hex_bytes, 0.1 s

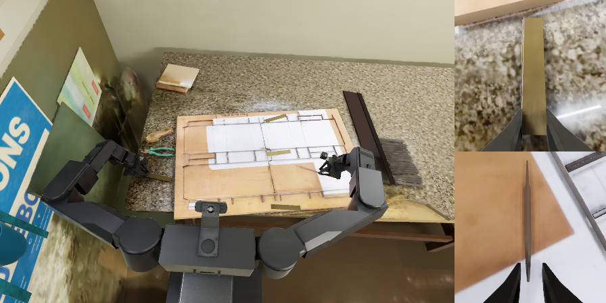R 479 1060 610, -50 84 20, 35 -1 93, 21. L -361 1067 588, 57 82 -10, -18 0 -98, 23. Camera 1088, 2 83 56, 100 -2 0

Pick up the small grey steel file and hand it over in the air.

800800800804807807C85800800800800800800E1B
